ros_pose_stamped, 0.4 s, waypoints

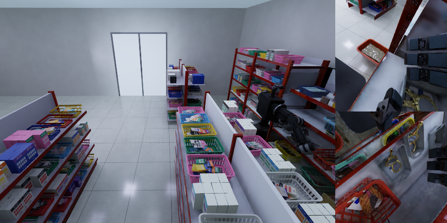R 282 -238 206, 33 -6 -94, -91 -28 -30, 114, tips -111 -41 144, -162 -174 129, -135 -194 129, -108 -213 121. L 386 263 117, -40 21 -89, 21 97 13, 37, tips -111 66 130, -107 110 129, -80 126 129, -58 146 123. Camera -1216 -2143 1437, -9 90 -43, 100 10 0
right_pose: {position: {x: 0.2820, y: -0.2381, z: 0.2064}, orientation: {x: -0.787, y: 0.593, z: -0.150, w: 0.078}}
right_gripper: {position: 0.1140}
right_thumb: {thumb_x: -0.1106, thumb_y: -0.0413, thumb_z: 0.1439}
right_index: {index_x: -0.1618, index_y: -0.1737, index_z: 0.1286}
right_middle: {middle_x: -0.1352, middle_y: -0.1941, middle_z: 0.1290}
right_ring: {ring_x: -0.1085, ring_y: -0.2127, ring_z: 0.1214}
left_pose: {position: {x: 0.3857, y: 0.2630, z: 0.1168}, orientation: {x: -0.090, y: -0.969, z: -0.088, w: 0.213}}
left_gripper: {position: 0.0369}
left_thumb: {thumb_x: -0.1111, thumb_y: 0.0661, thumb_z: 0.1304}
left_index: {index_x: -0.1065, index_y: 0.1099, index_z: 0.1291}
left_middle: {middle_x: -0.0804, middle_y: 0.1261, middle_z: 0.1293}
left_ring: {ring_x: -0.0581, ring_y: 0.1458, ring_z: 0.1231}

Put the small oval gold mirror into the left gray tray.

right_gripper: {position: 0.1138}
right_thumb: {thumb_x: -0.1105, thumb_y: -0.0416, thumb_z: 0.1438}
right_index: {index_x: -0.1622, index_y: -0.1742, index_z: 0.1282}
right_middle: {middle_x: -0.1345, middle_y: -0.1933, middle_z: 0.1294}
right_ring: {ring_x: -0.1086, ring_y: -0.2129, ring_z: 0.1213}
left_pose: {position: {x: 0.3293, y: 0.2340, z: 0.1340}, orientation: {x: -0.098, y: -0.963, z: -0.105, w: 0.227}}
left_gripper: {position: 0.0365}
left_index: {index_x: -0.1063, index_y: 0.1096, index_z: 0.1289}
left_middle: {middle_x: -0.0806, middle_y: 0.1264, middle_z: 0.1294}
left_ring: {ring_x: -0.0584, ring_y: 0.1462, ring_z: 0.1232}
